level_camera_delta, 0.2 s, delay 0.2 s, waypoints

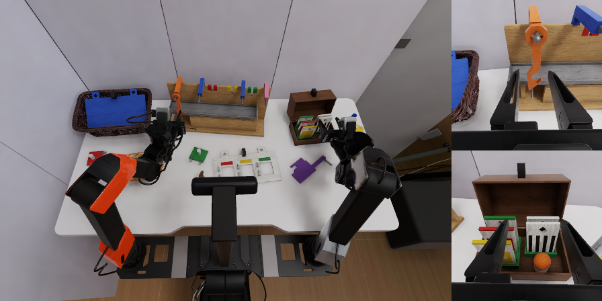R 391 732 552, -13 14 98, 99 2 13, 63. L -182 677 548, 8 14 99, 100 0 -8, 35. Camera 855, 0 87 50, 100 0 0

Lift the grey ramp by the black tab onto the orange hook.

R501500500500500499499 L465555480489499501501
